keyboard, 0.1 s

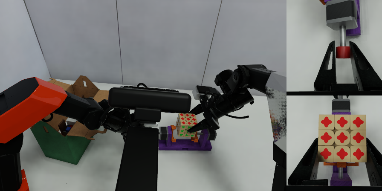R 158 464 432, -76 65 -1, 1 2 100, 55. L 19 519 435, 68 69 25, -1 36 -93, 19. Camera 593, 0 63 78, 100 0 0

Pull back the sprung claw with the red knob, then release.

R> f7 l1 x41 L> x19
